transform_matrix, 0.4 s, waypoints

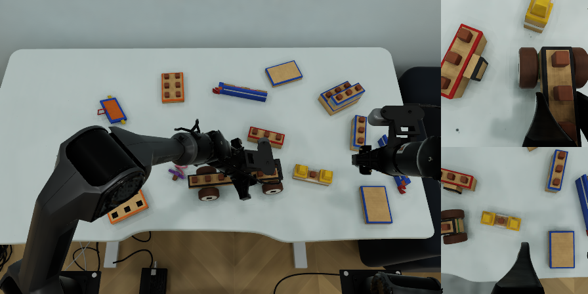R 255 -318 203, 34 1 -94, 0 -100 -1, 62. L 270 -85 62, 5 -53 -84, -99 -12 1, 31. Camera -3 6 854, 40 -1 -92, 0 -100 1
right matrix: 0.941 0.002 0.339 0.255 -0.001 -1.000 0.006 -0.318 0.339 -0.006 -0.941 0.203; gripper: 0.062
left matrix: 0.110 -0.993 0.053 0.270 -0.837 -0.121 -0.533 -0.085 0.536 0.014 -0.844 0.062; gripper: 0.031

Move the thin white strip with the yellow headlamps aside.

right matrix: 0.940 0.002 0.340 0.255 -0.001 -1.000 0.006 -0.318 0.340 -0.006 -0.940 0.202; gripper: 0.063
left matrix: 0.115 -0.990 0.078 0.276 -0.824 -0.139 -0.550 -0.096 0.555 -0.001 -0.832 0.063; gripper: 0.000
